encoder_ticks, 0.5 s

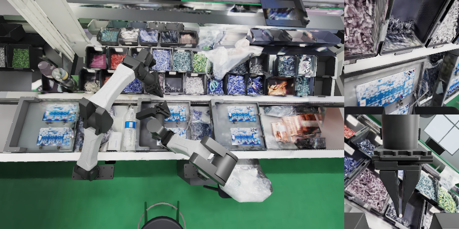R joints 54 95 34 49 52 -27, 333 -71 223, 99 2 -13, 9 -80 59, 24. L joints -29 139 134 -69 34 -38, 372 -59 231, -8 -60 -80, 10 -80 59, 3. Camera 36 -67 956, 31 -6 -95, -1 -100 6
2661,3131,2434,2603,2645,1742,24,1721,3630,3574,1258,2436,1614,3

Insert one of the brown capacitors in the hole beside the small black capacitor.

2638,3156,2464,2623,2616,1725,24,1721,3630,3574,1257,2436,1614,0
